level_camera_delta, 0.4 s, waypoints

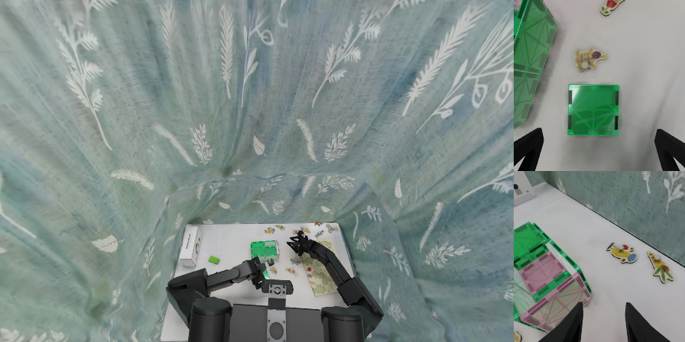R 193 1194 489, -74 44 50, 61 14 78, 34. L 31 1198 316, 39 91 14, 38 -2 -92, 91. Camera 1300, 0 76 65, 100 0 0

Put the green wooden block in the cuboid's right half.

R541496513489545488499 L500491505503501500501
